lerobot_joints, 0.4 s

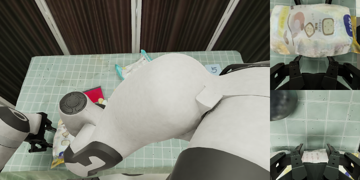R joints 26 28 27 -131 -17 162 107, 298 216 35, -3 16 -99, -100 -6 2, 50. L joints 11 -1 11 -167 -41 156 101, 282 346 41, 3 -28 -96, -100 -10 0, 50. Camera 133 -2 756, 48 3 -88, 6 -100 0
{"right_j1.pos": 25.6, "right_j2.pos": 28.1, "right_j3.pos": 27.5, "right_j4.pos": -131.2, "right_j5.pos": -17.1, "right_j6.pos": 161.8, "right_j7.pos": 107.1, "right_grip.pos": 59, "left_j1.pos": 11.2, "left_j2.pos": -0.6, "left_j3.pos": 10.7, "left_j4.pos": -166.8, "left_j5.pos": -41.2, "left_j6.pos": 156.1, "left_j7.pos": 100.6, "left_grip.pos": 58}

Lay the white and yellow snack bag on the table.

{"right_j1.pos": 27.7, "right_j2.pos": 30.6, "right_j3.pos": 25.9, "right_j4.pos": -130.9, "right_j5.pos": -18.7, "right_j6.pos": 166.6, "right_j7.pos": 107.4, "right_grip.pos": 59, "left_j1.pos": 9.9, "left_j2.pos": 3.8, "left_j3.pos": 9.3, "left_j4.pos": -165.4, "left_j5.pos": -47.7, "left_j6.pos": 157.8, "left_j7.pos": 105.7, "left_grip.pos": 59}
